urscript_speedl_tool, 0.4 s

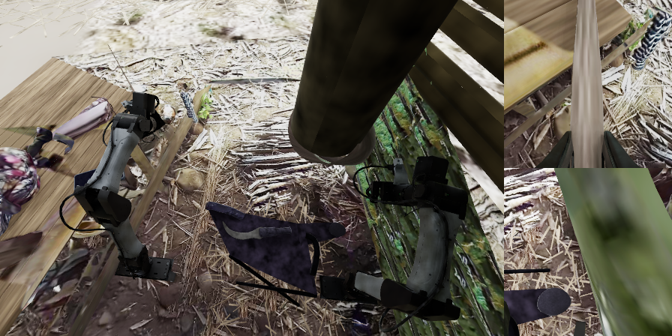R 449 675 323, 2 88 47, 100 2 -7, 98. L -391 690 627, -27 70 66, 81 -21 55, 21. Camera 1378, 2 85 52, 100 -2 0

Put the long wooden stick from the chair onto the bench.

speedl(in_tool([0.000, 0.000, 0.000, 0.00, 0.00, 0.00]), a=5) # right
rq_move(0) # right
speedl(in_tool([-0.019, -0.001, 0.066, 0.20, 0.07, -0.28]), a=5) # left
rq_move(255) # left
